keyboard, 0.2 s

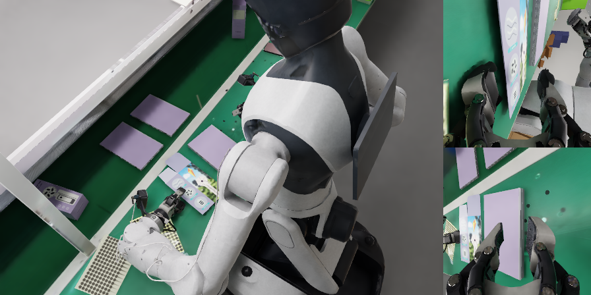R 59 1035 854, -77 63 11, 56 58 59, 31. L -147 1113 533, 46 37 80, 24 -93 29, 49. Camera 1148, 0 83 56, 100 0 0

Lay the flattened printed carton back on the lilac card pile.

R> x1 L> d7 r1 w9
